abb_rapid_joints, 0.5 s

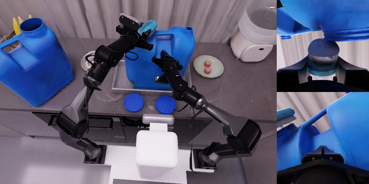R joints 48 85 -73 -90 33 -54, 391 -46 318, 97 24 -8, 17 -84 -51, 0. L joints -33 90 -111 0 35 5, 395 47 441, 84 -52 -15, 54 84 10, 38. Camera -155 43 857, 52 3 -85, 4 -100 -1
T_ROB_R: MoveAbsJ [47.9,84.7,-72.7,-90.4,33.3,-54.3], vmax, fine, tool0;
T_ROB_R: g_MoveTo 0.0;
T_ROB_L: MoveAbsJ [-32.8,90.4,-110.8,0.3,35.0,5.5], vmax, fine, tool0;
T_ROB_L: g_MoveTo 38.2;

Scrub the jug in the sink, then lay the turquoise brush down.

T_ROB_R: MoveAbsJ [47.8,85.4,-72.0,-89.6,34.0,-54.2], vmax, fine, tool0;
T_ROB_L: MoveAbsJ [-24.2,79.0,-86.0,-8.6,13.2,5.5], vmax, fine, tool0;
T_ROB_L: g_MoveTo 0.0;
